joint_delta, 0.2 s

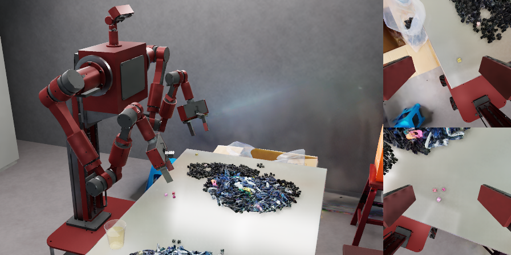R joints 124 -87 -79 -123 13 134 -20, 399 -319 118, 39 15 -91, 34 -94 -1, 92. L joints -90 -118 148 -138 39 132 1, 356 176 116, 39 -18 -90, -42 -91 0, 91. Camera 983 -1680 849, -32 88 -34, 94 34 0

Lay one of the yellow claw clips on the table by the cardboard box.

done
